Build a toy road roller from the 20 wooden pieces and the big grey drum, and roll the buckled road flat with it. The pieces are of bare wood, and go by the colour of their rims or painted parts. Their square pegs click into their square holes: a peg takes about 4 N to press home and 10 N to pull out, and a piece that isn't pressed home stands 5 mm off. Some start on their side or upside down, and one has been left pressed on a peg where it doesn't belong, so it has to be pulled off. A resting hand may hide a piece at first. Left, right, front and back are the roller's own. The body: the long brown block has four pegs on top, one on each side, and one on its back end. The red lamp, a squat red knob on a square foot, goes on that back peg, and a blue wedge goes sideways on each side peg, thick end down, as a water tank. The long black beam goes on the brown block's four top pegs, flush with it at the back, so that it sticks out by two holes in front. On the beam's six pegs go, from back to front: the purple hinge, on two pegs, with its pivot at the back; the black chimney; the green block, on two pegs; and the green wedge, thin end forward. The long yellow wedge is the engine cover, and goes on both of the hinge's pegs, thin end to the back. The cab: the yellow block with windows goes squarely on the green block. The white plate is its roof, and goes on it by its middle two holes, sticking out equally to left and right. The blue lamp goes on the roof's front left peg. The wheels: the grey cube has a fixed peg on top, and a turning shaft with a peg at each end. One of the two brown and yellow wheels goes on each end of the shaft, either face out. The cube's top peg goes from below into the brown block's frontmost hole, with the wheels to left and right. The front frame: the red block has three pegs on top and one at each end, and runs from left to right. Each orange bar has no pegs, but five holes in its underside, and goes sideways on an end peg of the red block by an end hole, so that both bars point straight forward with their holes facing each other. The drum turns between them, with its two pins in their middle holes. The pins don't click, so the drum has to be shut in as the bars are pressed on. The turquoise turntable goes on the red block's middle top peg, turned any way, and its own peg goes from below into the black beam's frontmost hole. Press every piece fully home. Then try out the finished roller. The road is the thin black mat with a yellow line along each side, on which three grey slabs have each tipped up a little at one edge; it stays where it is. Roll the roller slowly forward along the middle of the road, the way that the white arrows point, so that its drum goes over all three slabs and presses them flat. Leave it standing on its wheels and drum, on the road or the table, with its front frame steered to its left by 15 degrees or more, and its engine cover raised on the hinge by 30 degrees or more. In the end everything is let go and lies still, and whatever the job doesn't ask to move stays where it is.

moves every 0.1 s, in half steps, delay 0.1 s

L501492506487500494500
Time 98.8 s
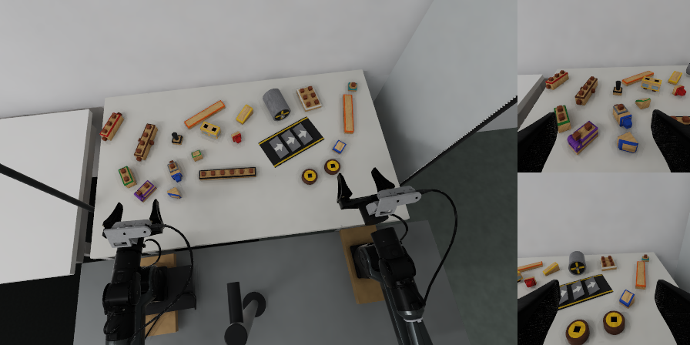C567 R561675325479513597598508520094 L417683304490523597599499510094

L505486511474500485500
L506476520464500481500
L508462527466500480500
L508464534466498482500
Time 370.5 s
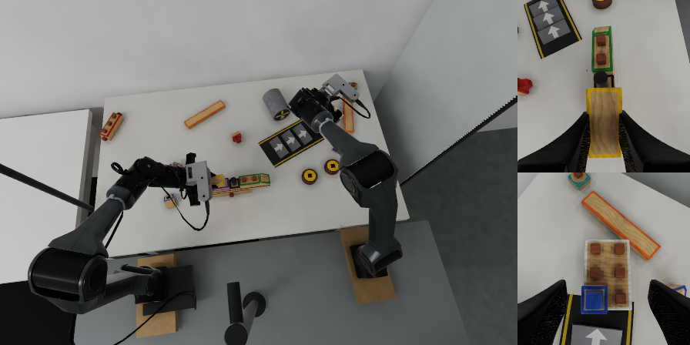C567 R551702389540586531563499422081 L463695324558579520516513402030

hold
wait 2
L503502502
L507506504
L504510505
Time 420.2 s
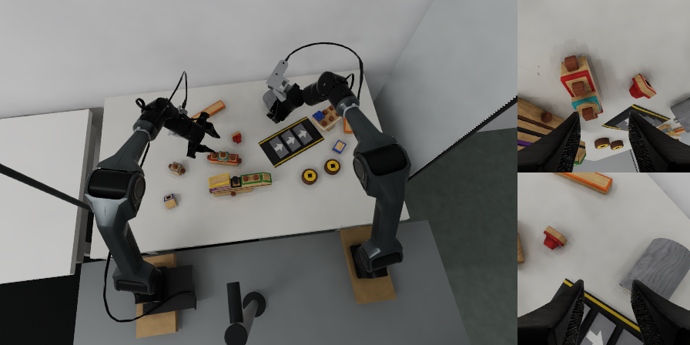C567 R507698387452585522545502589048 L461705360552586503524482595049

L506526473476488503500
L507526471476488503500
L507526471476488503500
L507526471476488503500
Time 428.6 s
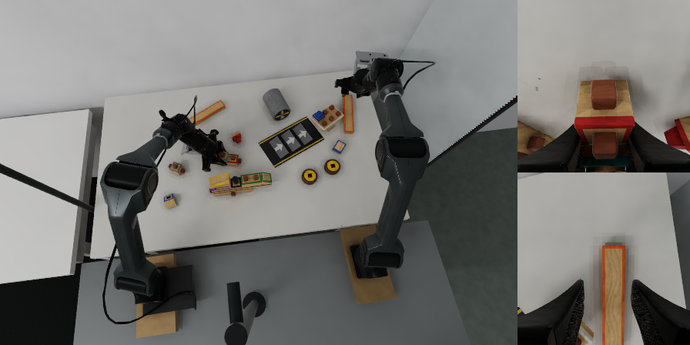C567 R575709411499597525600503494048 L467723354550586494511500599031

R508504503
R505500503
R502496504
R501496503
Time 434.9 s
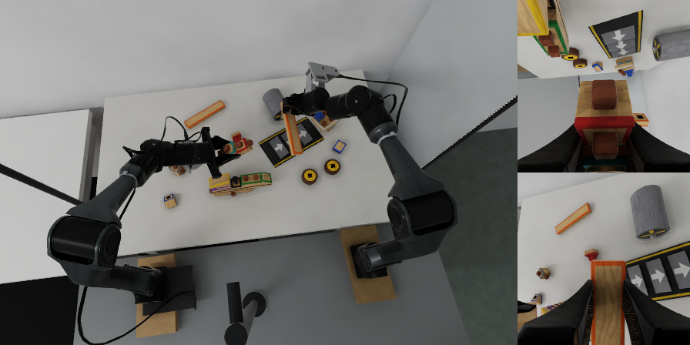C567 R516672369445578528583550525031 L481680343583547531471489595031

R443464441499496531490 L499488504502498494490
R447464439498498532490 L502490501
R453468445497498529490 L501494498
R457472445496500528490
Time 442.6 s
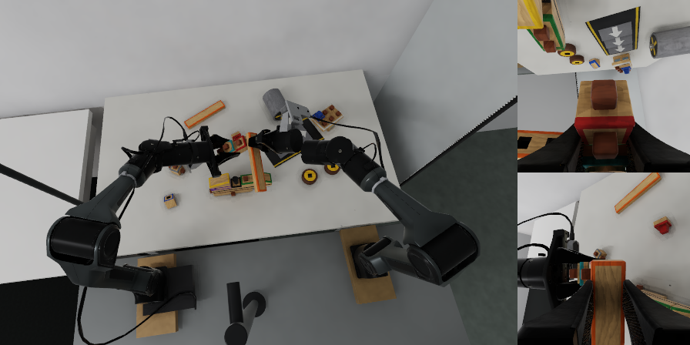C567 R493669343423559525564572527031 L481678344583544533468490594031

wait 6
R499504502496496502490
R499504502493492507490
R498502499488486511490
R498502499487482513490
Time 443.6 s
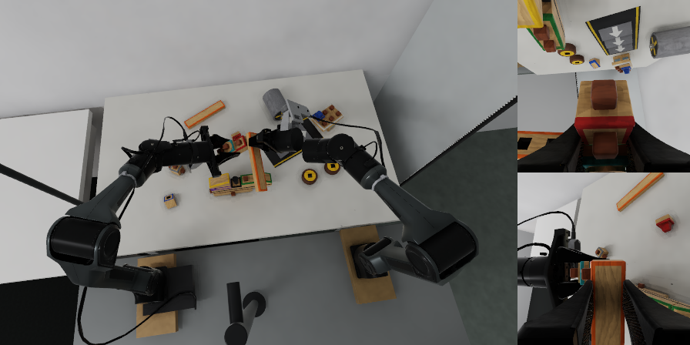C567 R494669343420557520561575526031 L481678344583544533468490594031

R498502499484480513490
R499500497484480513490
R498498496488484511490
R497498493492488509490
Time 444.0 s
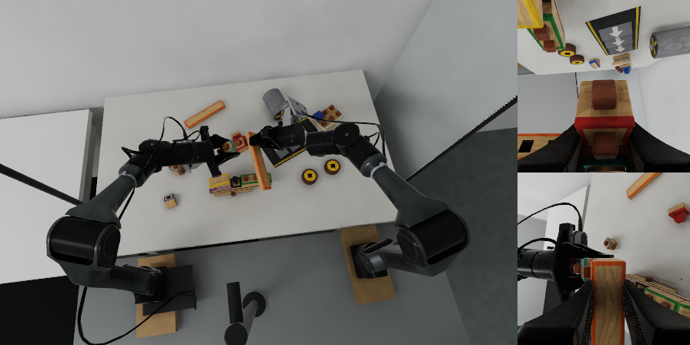C567 R494669343416554509554580526031 L481678344583545533468490594031

R492508483492490504490 L511488495502504497490
R485516471492488502490 L518476490504506493490
R481524463490486501490 L525464488506508492490
R476530453488482499490 L532454485508510488490
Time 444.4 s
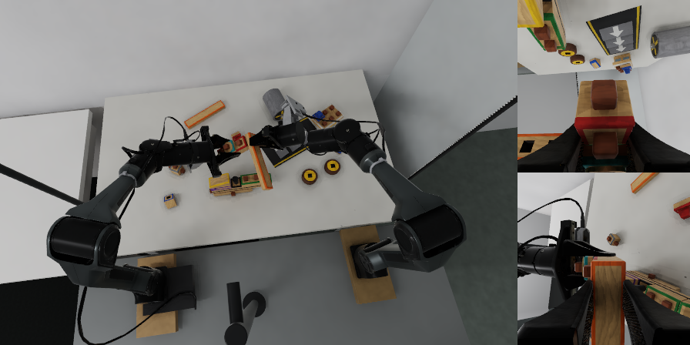C567 R494669343415552505552582526031 L481678343584545532469490594031

R475528455486486503490 L529454485506510487490
R477524459486492507490 L526458486505510489490
R482526462493492503490 L526460486505510489490
R482528462501492496490 L526458486505508489490
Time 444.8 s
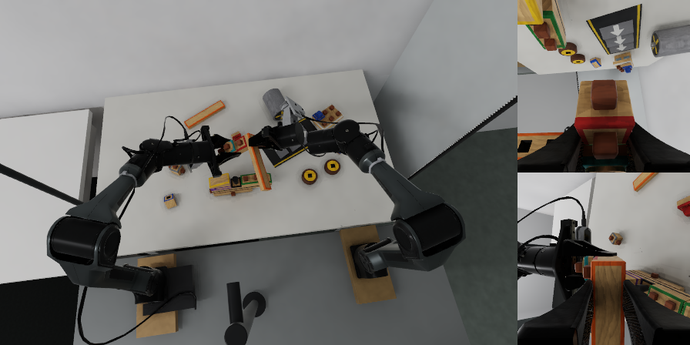C567 R493670342414550504550583524031 L481678343584545532469490595031

R484524463498486489490 L528458487505508489490
R487524465495482485490 L528456487505508489490
R487520462488480490490 L529456485506508487490
R488522461481480497490 L529458485505508489490
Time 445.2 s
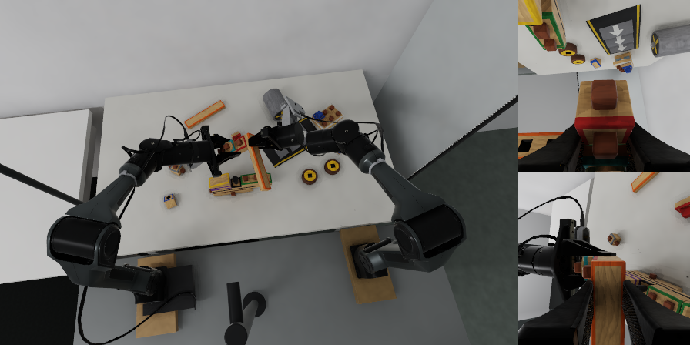C567 R493669343415553505552582525031 L481678344584544532469490595031

R486528460485482505490 L527462484507508490490
R484530458491484511490 L525464483507510490490
R489522469497490508490 L518474488506508494490
R491516477498492503490 L511484491505506496490
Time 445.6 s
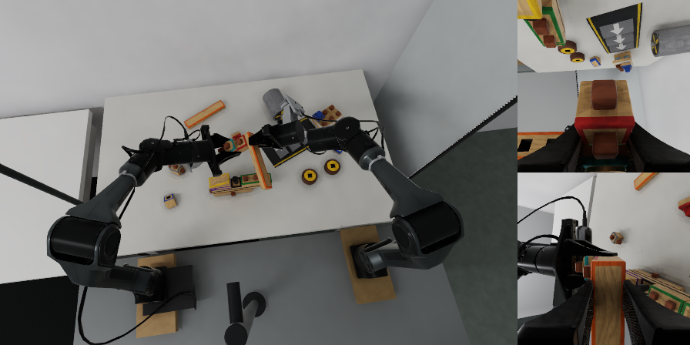C567 R493669343414550503549583525031 L481677344584544532469491595031

R494508484497496501490 L507488493502504497490
R495508482 L506488494
R495504485498496499490 L503492495502502497490
R498502489500498500490 L501496496501502498490
R498498492500500500490 L498502499500500500490
R499494497501502498490 L496506499
R502492501503504499490 L493510500499498502490
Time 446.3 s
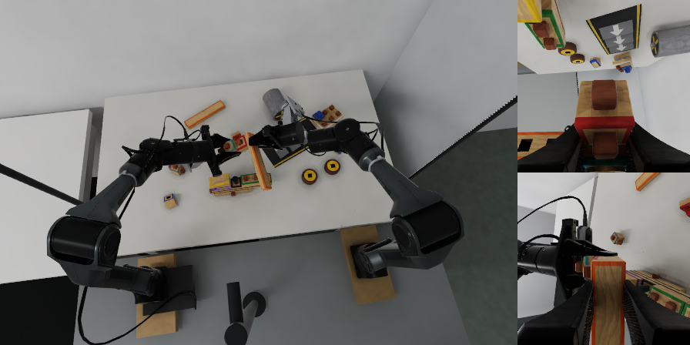C567 R493670343413550503549583525031 L481678344584545532469490595031

R503490502 L490512501
R503490502 L490510501
R503490502 L492510502
R503490502 L492510502
R503490502 L490510501
R503490502 L490510501
R503490502 L490510501
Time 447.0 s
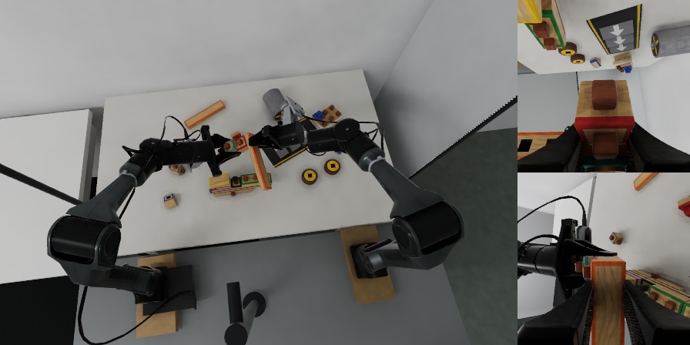C567 R493669343414551503550583525031 L481678344584544532469490595031

R503492502 L493510500
R502492504 L493510500
R502492504 L493508500
R502492504 L494508501
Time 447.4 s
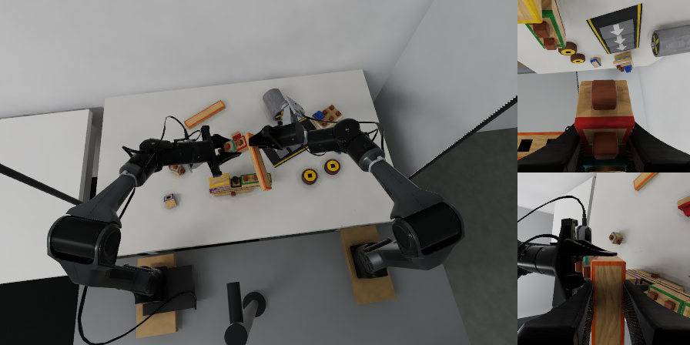C567 R493670343414551503550583525031 L481678344584544532469490595031

R502494501 L498508499
R500496500500500500490 L501506498499500502490
R498498499 L502504497
R498498496499498502490 L501502498500500500490
R498498496 L500502500
R498496496
R498496496499498502519
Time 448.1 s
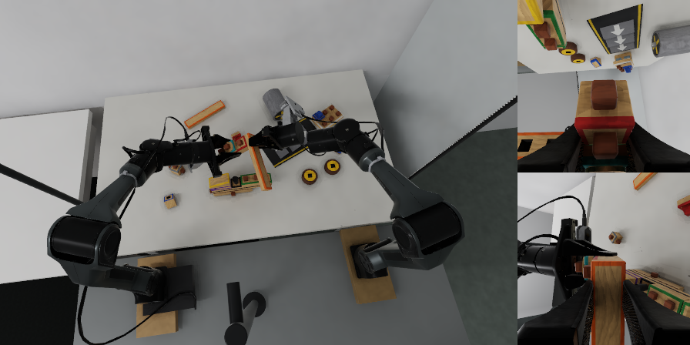C567 R493670343414551503550583525031 L481678343584544532469490595031

R498498496499498502520
R498498496499498502516
R492490487499494504500 L498502503
R490490486499494504500 L498502503
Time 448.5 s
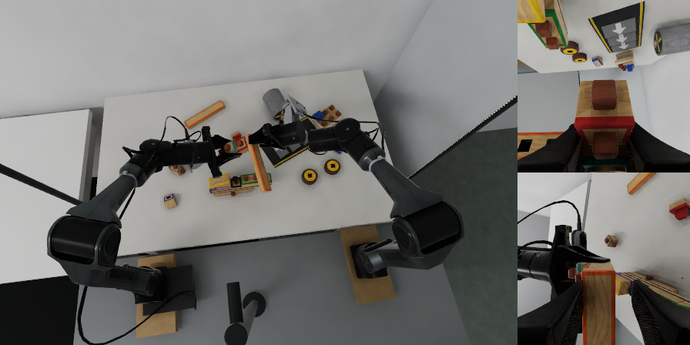C567 R494671345415552506552582524049 L482678343585544531471490595031

R492492487499494504500 L498502503
R492492487498494503500 L498502503
R515478488498494503500 L499502504
R541464489 L499502504
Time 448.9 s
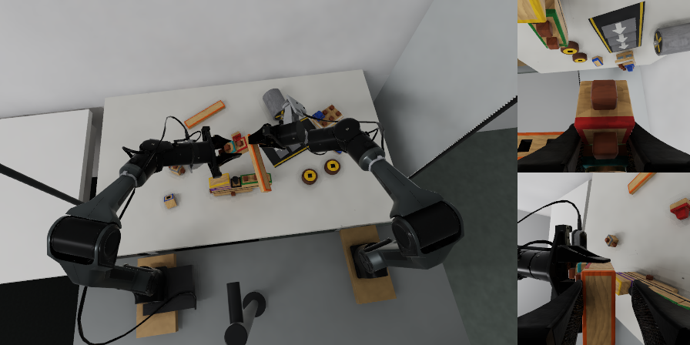C567 R494671344415552505552582524049 L482678343585544531471490595031

R562454490 L499502504
R571450487
R546462485 L478488507505504515490
R522476485 L456472512510508528490
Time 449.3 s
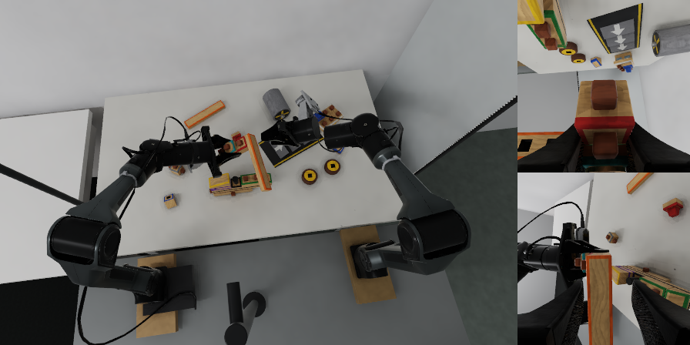C567 R505665344414551504550583523049 L481678343584545531470490595031

R504486491 L433462518514508540490
R500488493 L420462524515504546490
R501488496 L440478518510500533490
R501492496 L435488522510494533490
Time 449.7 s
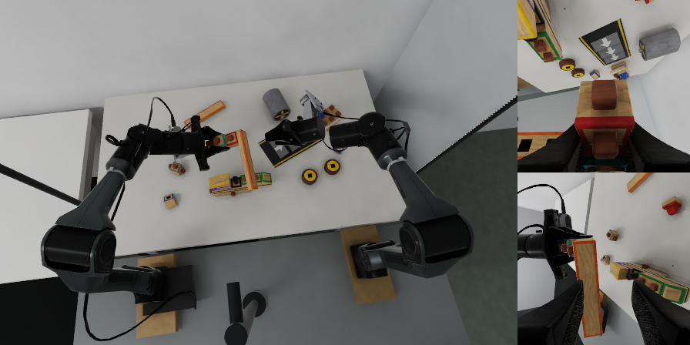C567 R505664343414551503550583524049 L473672345576558531478478595031

R499494497 L424492531510488535490
L433492532512488529490
L426496540515486532490
L417502546518484534490
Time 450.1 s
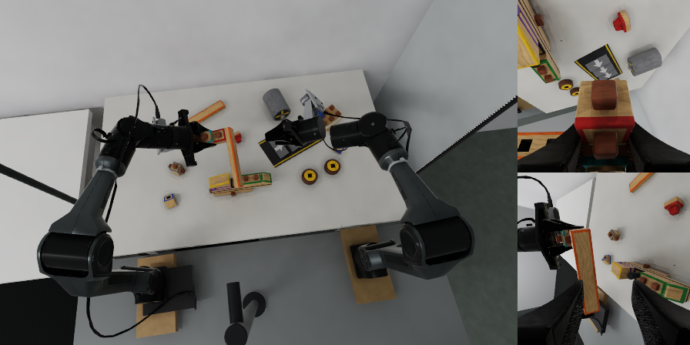C567 R505663343414551503550583524049 L463671347564569534480471594031

L423502545518484531490
L416504550520482532490
L409504555522482536490
L413502555523482534490
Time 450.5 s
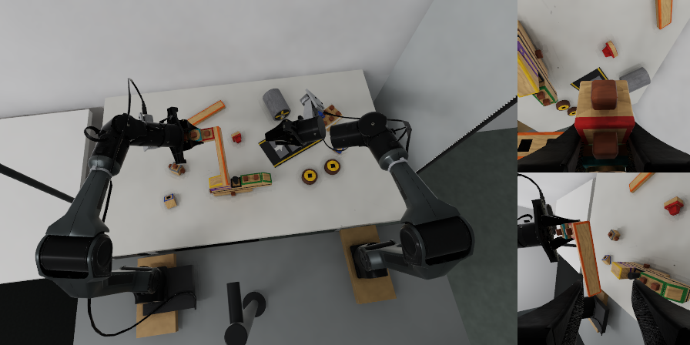C567 R505663343414551503550583524049 L453673350551576539482465592031

L407502558525484535490
L400502561528484538490
L404500559526486536490
L401502559527486539490
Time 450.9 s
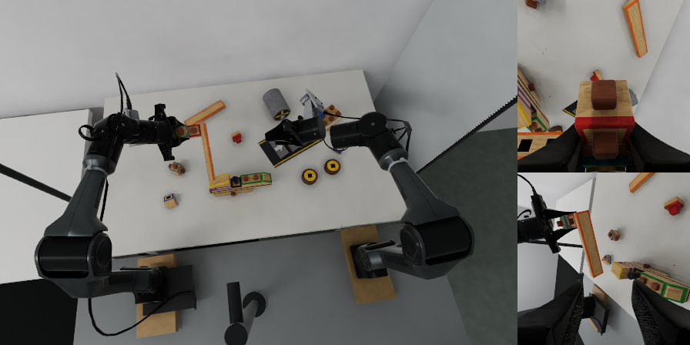C567 R505663343414551503550583524049 L441674354537580546483457589031

L397504559529488543490
L402502558528490540490
L396504556526492544490
L390508554526494548490
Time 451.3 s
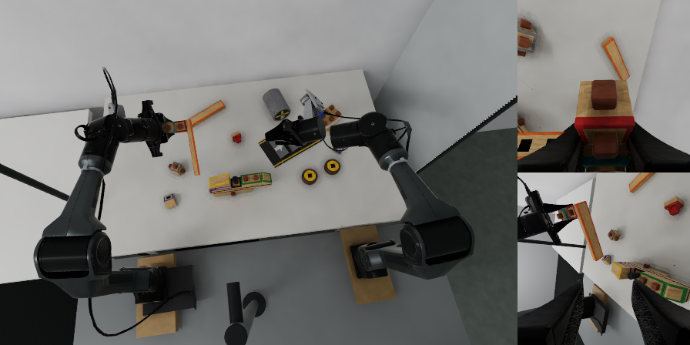C567 R505663343414551503550583524049 L432675358525581553486449585031

L399508551524496544490
L397506552526500548490
L392504551528502552490
L404498547524502547490
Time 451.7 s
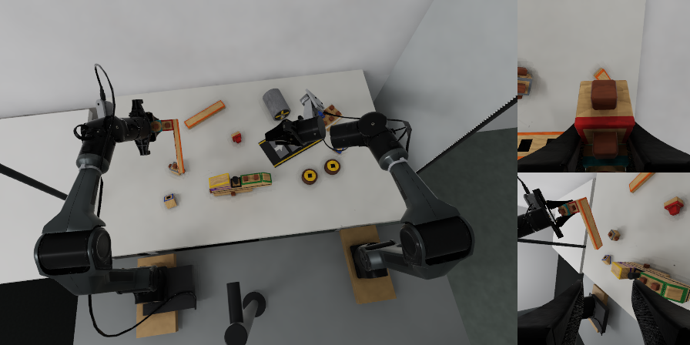C567 R505663343414551503550583524049 L420678361511582557494443582031

L400494546526504551490
L394490548527508556490
L414486544526508548490
L412484543524512551490
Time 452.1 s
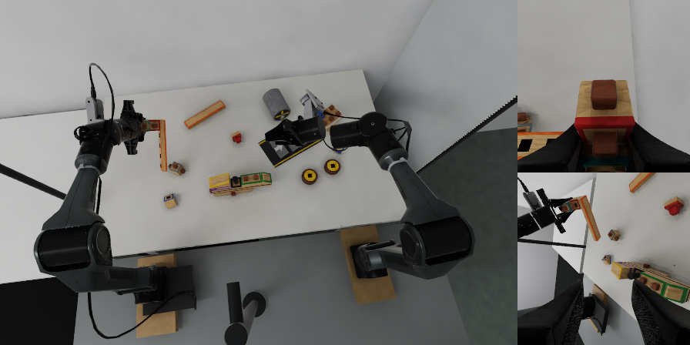C567 R505663343414551503550583524049 L408681364497579561506439579031

L408480545526514555490
L401478545526520563490
L405474545526522563490
L428470541522520553490
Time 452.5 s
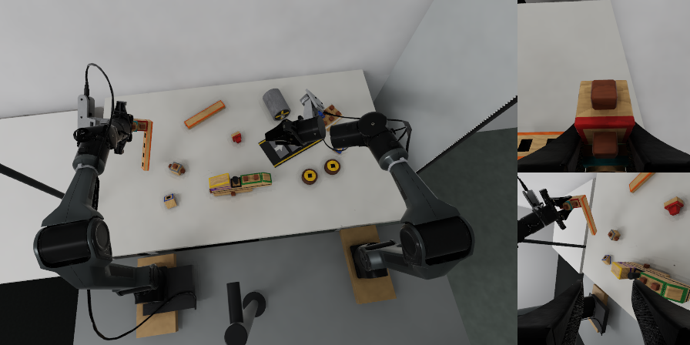C567 R505663343414551503550583524049 L397683366485575564521439577031

L440468540523522549490
L446466539521522548490
L450466539522524546490
L459464537520522542490
